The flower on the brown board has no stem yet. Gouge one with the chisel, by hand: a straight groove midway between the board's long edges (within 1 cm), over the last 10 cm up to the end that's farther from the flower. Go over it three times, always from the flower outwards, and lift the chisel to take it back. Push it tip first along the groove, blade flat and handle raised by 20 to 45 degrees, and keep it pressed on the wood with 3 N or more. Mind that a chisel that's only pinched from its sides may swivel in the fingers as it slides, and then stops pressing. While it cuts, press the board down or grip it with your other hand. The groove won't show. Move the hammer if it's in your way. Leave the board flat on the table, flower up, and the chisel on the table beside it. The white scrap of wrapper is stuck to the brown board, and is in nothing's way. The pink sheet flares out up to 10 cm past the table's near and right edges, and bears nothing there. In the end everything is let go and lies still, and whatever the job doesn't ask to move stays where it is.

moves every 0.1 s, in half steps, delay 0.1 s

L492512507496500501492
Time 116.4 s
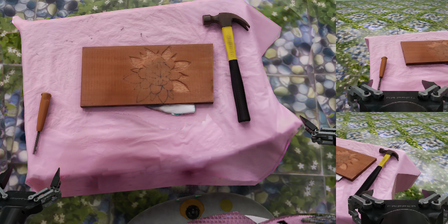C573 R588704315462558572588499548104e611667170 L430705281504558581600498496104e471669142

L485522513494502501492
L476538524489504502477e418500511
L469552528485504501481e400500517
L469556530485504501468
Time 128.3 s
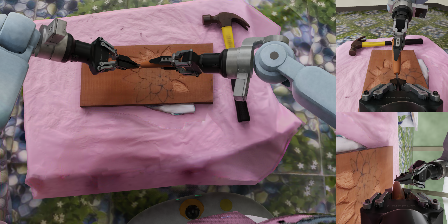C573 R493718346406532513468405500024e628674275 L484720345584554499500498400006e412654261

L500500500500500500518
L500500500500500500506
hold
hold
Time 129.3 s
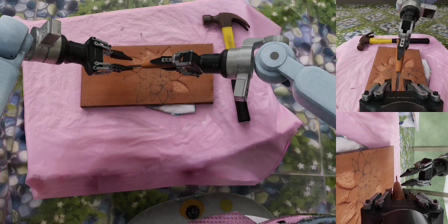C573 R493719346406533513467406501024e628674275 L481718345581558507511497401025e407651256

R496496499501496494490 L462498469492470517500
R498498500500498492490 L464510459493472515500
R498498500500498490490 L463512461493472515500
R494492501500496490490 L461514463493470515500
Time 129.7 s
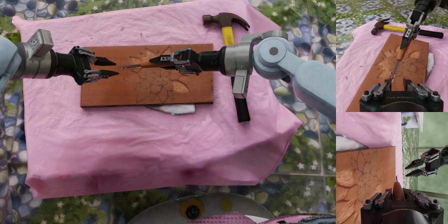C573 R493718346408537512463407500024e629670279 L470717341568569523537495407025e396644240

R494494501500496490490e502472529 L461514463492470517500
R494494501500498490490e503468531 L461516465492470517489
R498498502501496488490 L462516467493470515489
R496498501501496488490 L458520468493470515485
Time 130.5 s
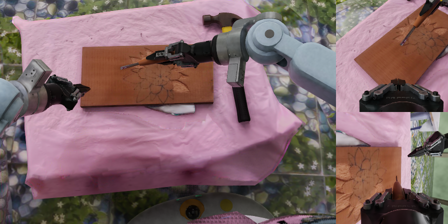C573 R491717347414551508449414498024e627664287 L453725331538584539572500431001e390638222

R498504502501498494490 L493536492498494502500
R500508502499500494490 L499532496
R500510500499500494490 L500524498e499494512
R502510502 L500518500e499490512
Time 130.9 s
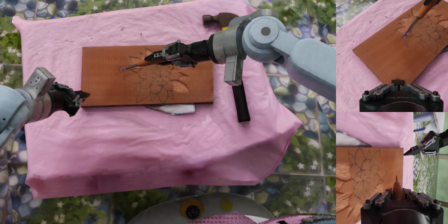C573 R491717347416554507446416497024e626661289 L452732330536585540575500433000e390640221

R502514502501500496490e499484514 L498512502
R502514500e501480515 L498508502
R502512500 L500508502
R503512503 L500512502
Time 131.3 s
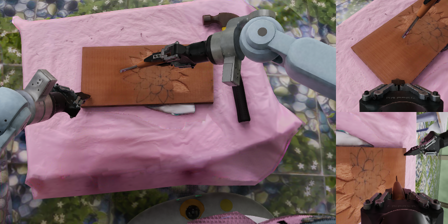C573 R490719347417555507445417496024e626660291 L451734330536585540575500433000e390639223

R504512501 L500512500
R502512498 L500514498e499490512
R502514498 L499520496e499490512
R502512498e500486510 L497518493
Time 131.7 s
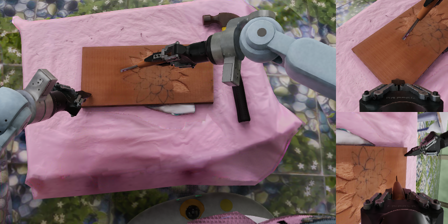C573 R491720348417555507445417496024e626659291 L452734331536584541575500433000e390638224

R502508498e502484511 L496518491
R504504501 L496518491
R503502503 L496518491
R504502501 L496518489
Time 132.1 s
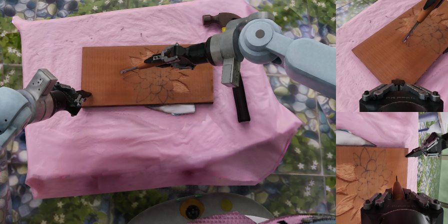C573 R490721347417555507445417496024e626658292 L452734331536584541574500433000e390637224

R504502501 L496518489
L496518489
L496518489
L496518489
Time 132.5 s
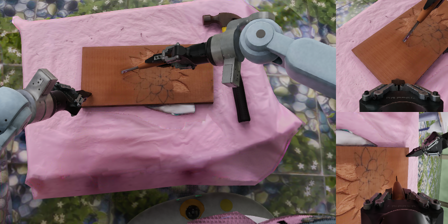C573 R491721347417555507444417497024e626658292 L452734331536584541574500433000e390637224

R502510500 L496518489
R504518499 L496518489
R504526499 L496518489
R501528496 L496518489
R500528498 L496518489
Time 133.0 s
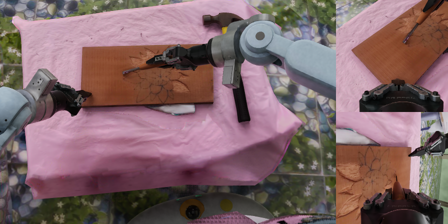C573 R491724348417555507445417497024e626658292 L452734331536584541574500433000e390637224

R503534497 L496518489
R503536495e492498507 L496518489
R502536492e492496508 L496518489
R495536493497500493490 L496518489
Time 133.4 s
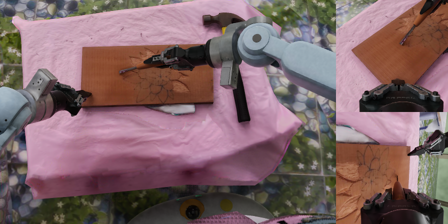C573 R490725348415553508447415496024e625659293 L452734331536584541574500433000e390637224

R492534492497500493490 L496518489
R492532490497498493490 L496518489
R494530490497498493490 L496518489
R492530492497500493490 L496518489
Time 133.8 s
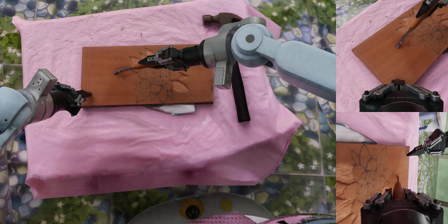C573 R486726348415553508447415497024e622659294 L452734331536584541574500433000e390637224

R490530492499500494490 L496518489
R490530490499500494490 L496518489
R492530490499498494490 L496518489
R492530490497498493490e485498511 L496518489
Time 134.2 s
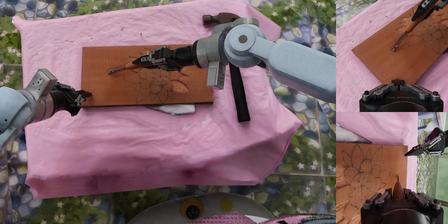C573 R482726348415552508447415497024e619661296 L452734331536584541574500433000e390637224

R492530492497498493490e485498511 L496518489
R492530492499500494490 L496518489
R492530492499500494490 L496518489
R492530490497500493490 L496518489
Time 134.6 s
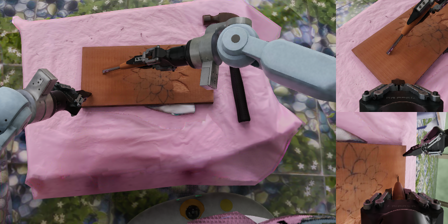C573 R478726348415552508447415497024e616661298 L452734331536584541574500433000e390637224

R490530490497498493490 L496518489
R490528492499498494490 L496518489
R492528492499500494490 L496518489
R492528492499500494490 L496518489
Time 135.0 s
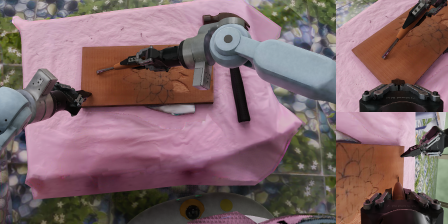C573 R474726348415552507447415497024e613662299 L452734331536584541574500433000e390637224

R492528492497500493490 L496518489
R492528492497498493490 L496518489
R492528492499498494490 L496518489
R491528494499500494490 L496518489
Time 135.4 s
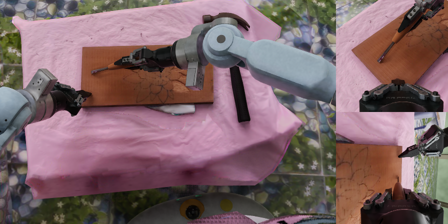C573 R470726348415553507447415497024e610662300 L452734331536584541574500433000e390637224

R490528492499500494490 L496518489
R492528492499500494490 L496518489
R495528493499500494490 L496518489
R499528494499498494490 L496518489
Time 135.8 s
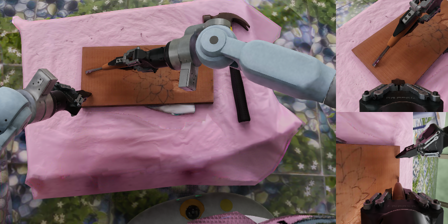C573 R466726348415553508447415497024e608663300 L452734331536584541574500433000e390637224

R499528494499498494490 L496518489
R499528494499500494490 L496518489
R497528493499500494490 L496518489
R502528492499500494490 L496518489
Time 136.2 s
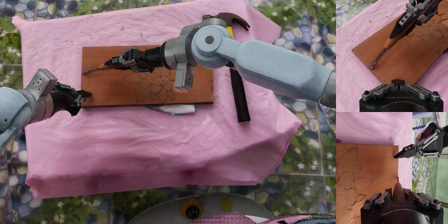C573 R464726348415553508447415497024e606664301 L452734331536584541574500433000e390637224

R508526493497500493490 L496518489
R511526494497500493490 L496518489
R511526496499498494490 L496518489
R511526496 L496518489
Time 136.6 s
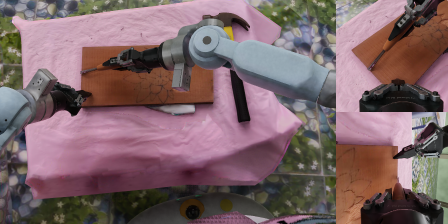C573 R463726347415553507447415497024e604664301 L452734331536584541574500433000e390637224

R511526496 L496518489
R511526494 L496518489
R513526495 L496518489
R513526495 L496518489
R513512499499496494490 L496518489
R512498503499490494490 L496518489
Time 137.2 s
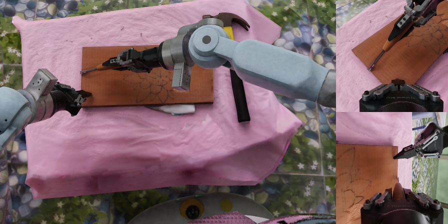C573 R463726347416553507447416497024e604663302 L452734331536584541574500433000e390637224

R511482505499494496490 L496518489
R509470506 L496518489
R531466497 L496518489
R553464493 L496518489
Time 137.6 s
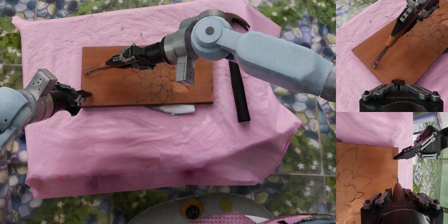C573 R466723347417556503444417496024e606661302 L452734331536584541574500433000e390637224

R550480495 L496518489
R549488492 L496518489
R559496492 L496518489
R553500501 L496518489
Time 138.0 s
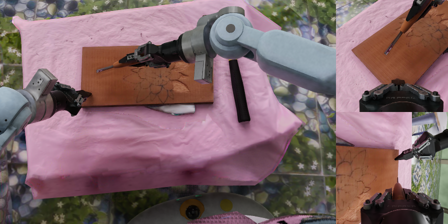C573 R474719346417555503445417495024e614658300 L452734331536584541574500433000e390637224

R549502498 L496518489
R558502496 L496518489
R554508504 L496518489
R529514500 L496518489
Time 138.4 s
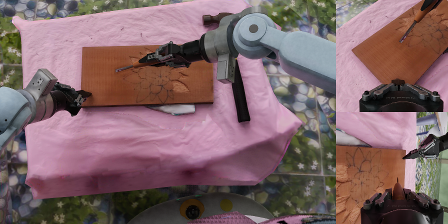C573 R489720347417556504444417496024e624655296 L452734331536584541574500433000e390637224

R513520497 L496518489
R511532498 L496518489
R506536499e495498505 L496518489
R500534498e492498508 L496518489
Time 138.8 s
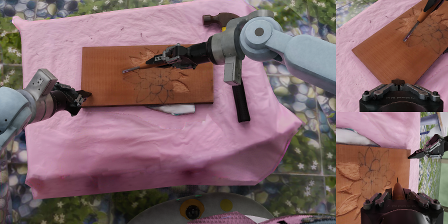C573 R491724347417555504445417495024e625655295 L452734331536584541574500433000e390637224

R502530500 L496518489
R502530500 L496518489
R501532496 L496518489
R495530495 L496518489
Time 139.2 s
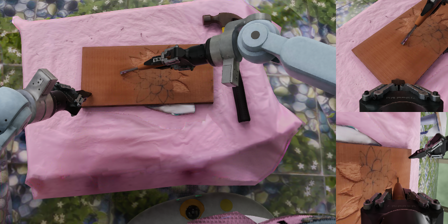C573 R490726348415553504447416495024e624655296 L452734331536584541574500433000e390637224

R492528492 L496518489
R490528492499498494490e485498513 L496518489
R490526492499498494490e485496513 L496518489
R490526492499498494490 L496518489
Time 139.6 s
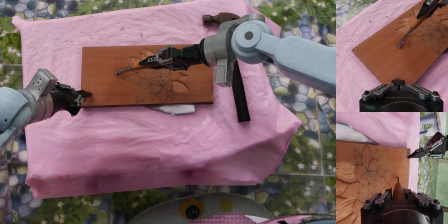C573 R486726348415553504447415495024e621656297 L452734331536584541574500433000e390637224

R490526492 L496518489
R490526492 L496518489
R490526492 L496518489
R492526492 L496518489
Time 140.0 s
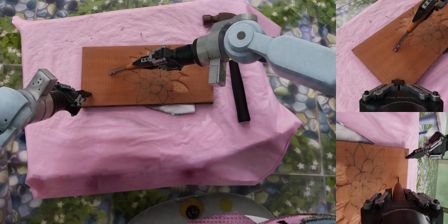C573 R482726348415553504447415494024e619656299 L452734331536584541574500433000e390637224

R492526492 L496518489
R490526492 L496518489
R489526494 L496518489
R489526494 L496518489
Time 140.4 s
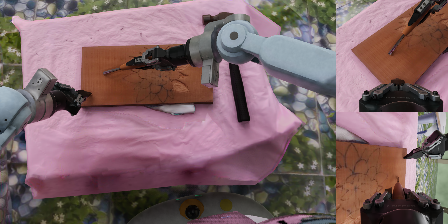C573 R478726347415553504447415494024e615657300 L452734331536584541574500433000e390637224

R491526494 L496518489
R491526494e486498509 L496518489
R491526494e486498509 L496518489
R489526494 L496518489
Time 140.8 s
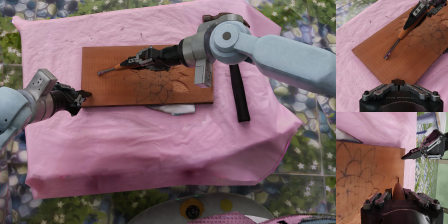C573 R474726347415553504447415494024e612657302 L452734331536584541574500433000e390637224

R490526492 L496518489
R490526492 L496518489
R491526494 L496518489
R491526494 L496518489
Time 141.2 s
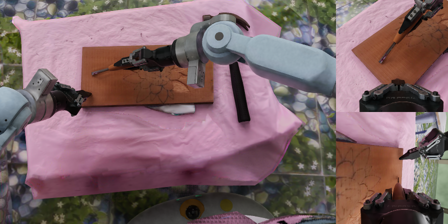C573 R470726347415553504447415494024e609658303 L452734331536584541574500433000e390637224

R491526494 L496518489
R491526494 L496518489
R495524495 L496518489
R497524495 L496518489
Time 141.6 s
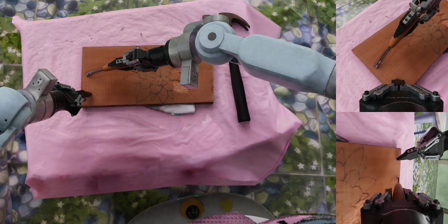C573 R466726347415553504447415494024e606658304 L452734331536584541574500433000e390637224

R499524496 L496518489
R497526493 L496518489
R499526494 L496518489
R501524494 L496518489
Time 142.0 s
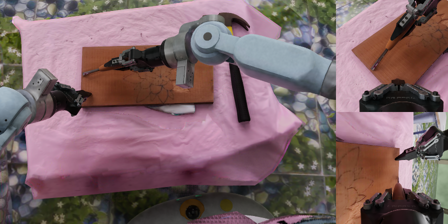C573 R463726347415553504447415494024e604659304 L452734331536584541574500433000e390637224

R505524495 L496518489
R509524496 L496518489
R509524496 L496518489
R511524496 L496518489
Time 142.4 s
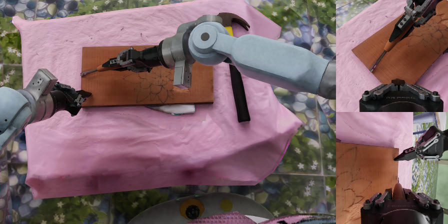C573 R462726347415553503447416494024e604659305 L452734331536584541574500433000e390637224

R511524496 L496518489
R511524496 L496518489
R511524496 L496518489
R511524496 L496518489
R511512496 L496518489
R511498498 L496518489
R513480499 L496518489
R510466500 L496518489
R531462499 L496518489
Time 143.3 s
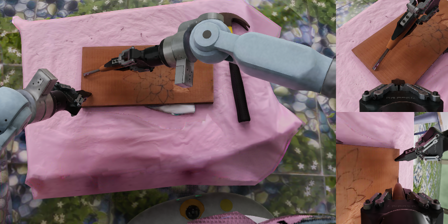C573 R465725346417556503444417495024e606657305 L452734331536584541574500433000e390637224

R551464499 L496518489
R549482500 L496518489
R546488498 L496518489
R556492496 L496518489
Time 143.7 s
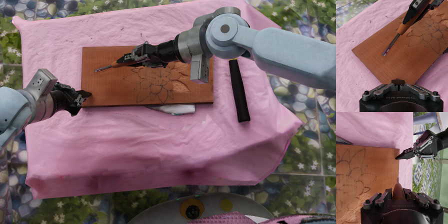C573 R473720347417556504444417495024e613654303 L452734331536584541574500433000e390637224

R551498503 L496518489
R549502500 L496518489
R556504496 L496518489
R553508503 L496518489
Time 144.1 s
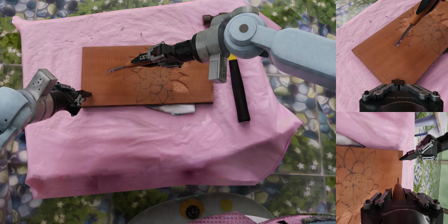C573 R484720347417555503445417494024e621652300 L452734331536584541574500433000e390637224

R527516498 L496518489
R511522494 L496518489
R511532496 L496518489
R508536500 L496518489
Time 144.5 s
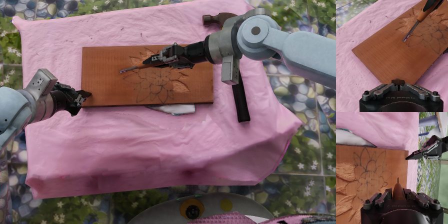C573 R489722347417555503445417494024e625651298 L452734331536584541574500433000e390637224

R502536498 L496518489
R500534498 L496518489
R498532498 L496518489
R499532496 L496518489
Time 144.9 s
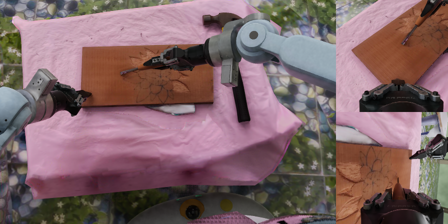C573 R489726348416554504446416494024e623653298 L452734331536584541574500433000e390637224

R495530493 L496518489
R493530492e485498511 L496518489
R490528492499498494490e483496513 L496518489
R492528490499498494490 L496518489
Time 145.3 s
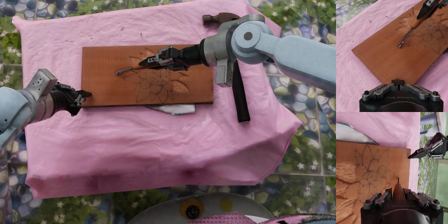C573 R486726348415553504447415494024e621654299 L452734331536584541574500433000e390637224

R492528490497498493490 L496518489
R490528490497498493490 L496518489
R490528492499498494490 L496518489
R492528492 L496518489
